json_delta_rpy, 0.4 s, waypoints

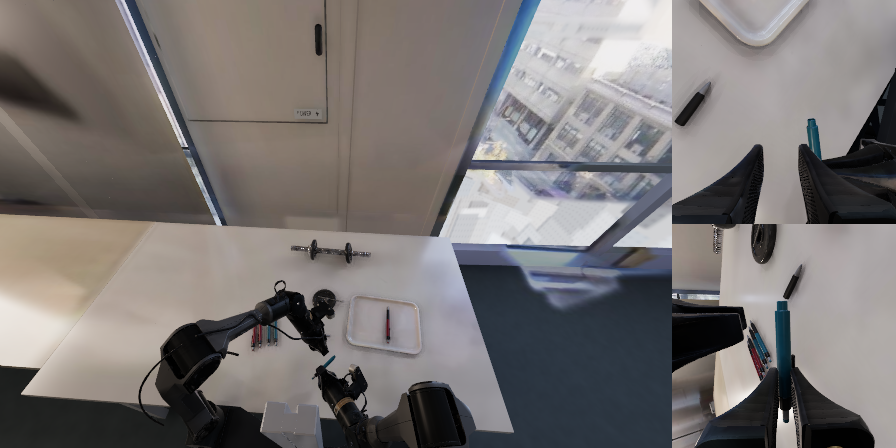R 136 7 80, 71 51 -48, -33 -37 -87, 9. L 202 14 107, -16 -38 -91, -75 -56 36, 27. Camera -100 -42 952, 71 4 -71, 6 -100 1

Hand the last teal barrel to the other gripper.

{"right": {"grip": 0.00}, "left": {"position": {"x": -27.8, "y": -4.4, "z": 10.3}, "rotation": {"roll": -4.8, "pitch": 5.1, "yaw": 10.4}, "grip": 0.28}}
